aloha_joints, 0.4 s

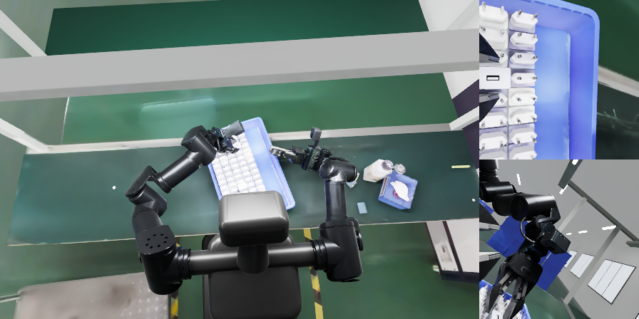R joints 0 -17 -9 -99 -43 60 71, 392 -132 227, 22 96 17, 62 0 -79, 24. L joints -42 27 -57 -98 7 62 -47, 469 26 107, 13 -49 -86, -97 -26 0, 33. Camera 35 22 1250, 31 -1 -95, -7 -100 -1
[-0.724, 0.466, -0.998, -1.711, 0.130, 1.080, -0.828, 0.31, -0.002, -0.299, -0.156, -1.734, -0.742, 1.055, 1.238, 0.22]

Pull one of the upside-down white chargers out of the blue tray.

[-0.717, 0.464, -0.993, -1.716, 0.130, 1.089, -0.817, 0.00, -0.002, -0.299, -0.156, -1.734, -0.742, 1.055, 1.238, 0.21]
